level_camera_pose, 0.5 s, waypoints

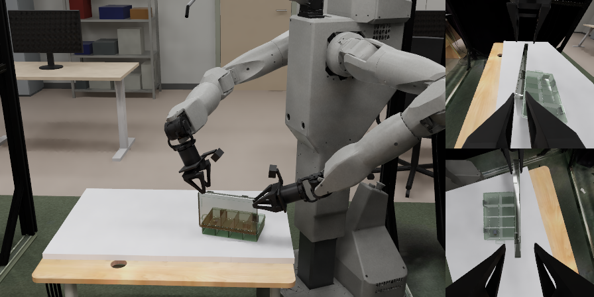R -57 690 1531, 41 91 -9, -30 4 -95, 51. L 107 728 1489, -91 37 16, 15 -7 99, 20. Camera 881, 0 34 94, 100 0 0
R486673633541591491470504405051 L527682622409537516515493599020

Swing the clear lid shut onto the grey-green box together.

R489679633542590493470506405009 L527681621409538516515494599009
